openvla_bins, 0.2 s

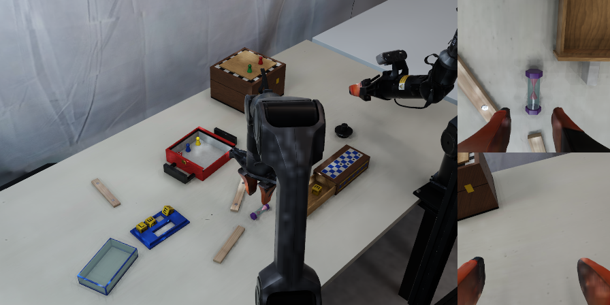R 361 -174 1425, -56 -9 82, 82 -19 54, 71. L 67 88 1169, 1 78 63, 72 44 -55, 31. Camera 870, 0 -78 -63

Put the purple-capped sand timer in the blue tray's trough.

128 128 128 128 128 128 182 128 133 133 128 128 128 82
